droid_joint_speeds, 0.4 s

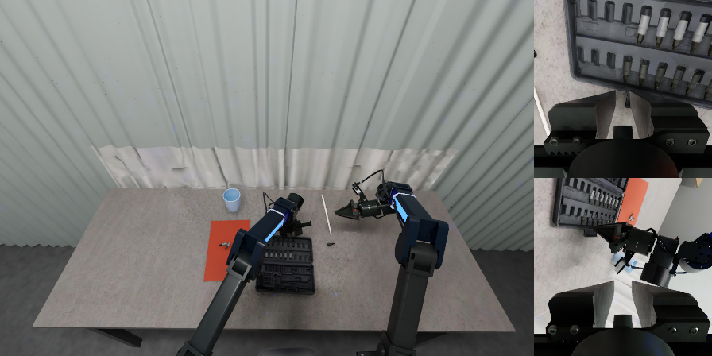R joints -14 133 108 -70 -62 -30, 458 -219 235, 17 87 -47, -30 50 82, 21. L joints -31 159 139 -56 6 -34, 466 -61 65, 9 -21 -97, -2 98 -21, 16. Camera -56 67 1016, 67 -2 -74, -3 -100 0

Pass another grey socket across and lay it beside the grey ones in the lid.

[0.00, 0.00, 0.00, 0.00, 0.00, 0.00, 0.74, 0.29, -0.51, -0.83, 0.16, -0.03, -1.54, 0.81]
